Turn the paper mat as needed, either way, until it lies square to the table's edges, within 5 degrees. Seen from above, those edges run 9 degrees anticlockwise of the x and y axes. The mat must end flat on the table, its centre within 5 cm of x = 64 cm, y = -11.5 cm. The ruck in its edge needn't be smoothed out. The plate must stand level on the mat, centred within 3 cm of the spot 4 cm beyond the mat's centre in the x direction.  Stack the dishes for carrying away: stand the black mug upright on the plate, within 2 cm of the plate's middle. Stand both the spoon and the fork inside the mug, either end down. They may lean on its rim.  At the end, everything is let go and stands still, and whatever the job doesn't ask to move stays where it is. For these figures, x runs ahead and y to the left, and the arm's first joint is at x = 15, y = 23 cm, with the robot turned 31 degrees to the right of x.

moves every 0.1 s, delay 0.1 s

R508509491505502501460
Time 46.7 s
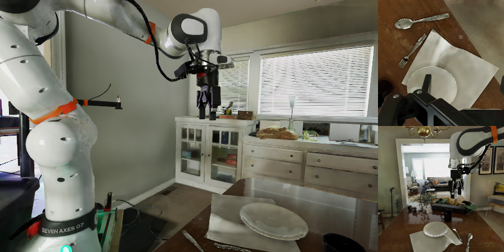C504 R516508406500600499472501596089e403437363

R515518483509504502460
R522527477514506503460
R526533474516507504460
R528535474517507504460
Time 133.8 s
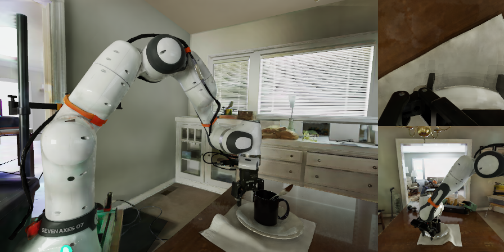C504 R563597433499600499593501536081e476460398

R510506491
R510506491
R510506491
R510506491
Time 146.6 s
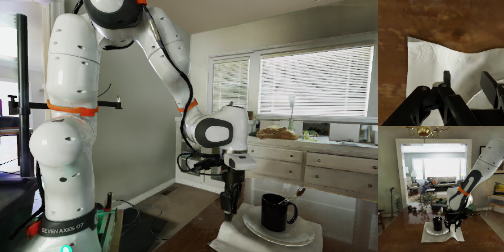C504 R536583393499600500554500584045e451439375

R486429499
R488451499
R492473500
R495492500
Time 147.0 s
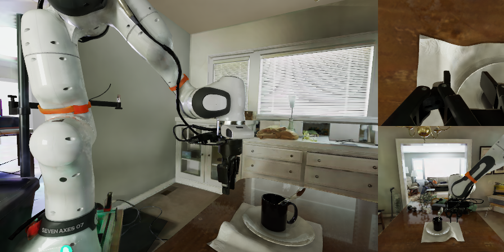C504 R533560393500600501555499584045e433435368

R497504500
R498507500
R499507501
R500505501
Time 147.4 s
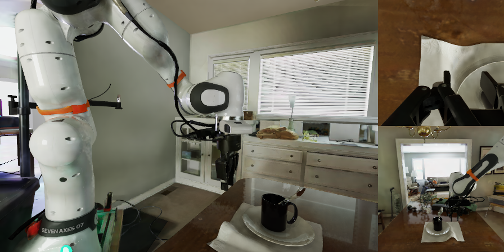C504 R532559393500600500555500583045e431435367

R501504501
R502503502
R502501502
R503500501
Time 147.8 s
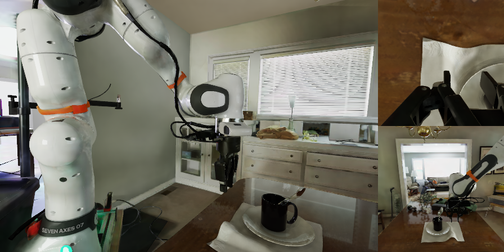C504 R531560393499600500556501583045e431435368

R503499501
R504499500
R503499500
R503499500
hold
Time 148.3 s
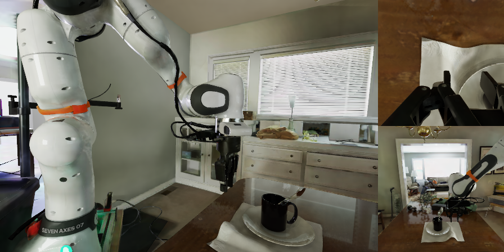C504 R532560393499600500556500583045e432435368

hold
hold
hold
hold
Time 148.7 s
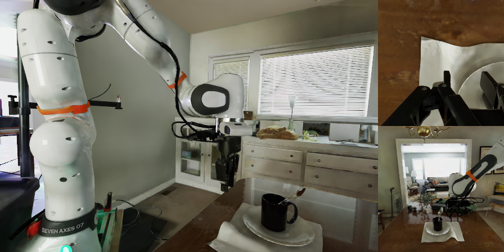C504 R532560393500600500556500583045e432435368

hold
hold
hold
hold
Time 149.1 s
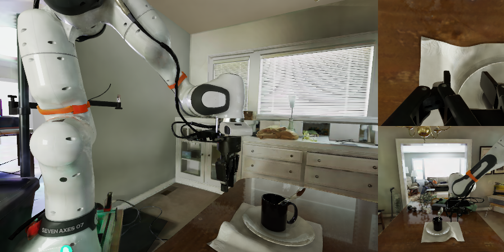C504 R532560393500600500556500583045e432435368

hold
hold
hold
hold
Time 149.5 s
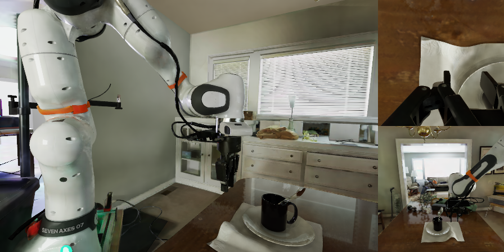C504 R532560393500600500556500583045e432435368

hold
hold
hold
hold
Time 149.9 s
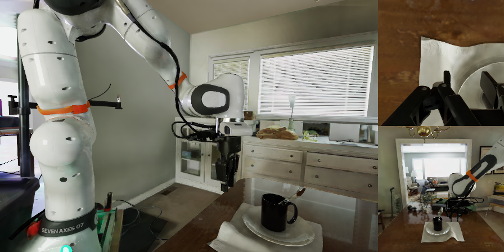C504 R532560393500600500556500583045e432435368

done
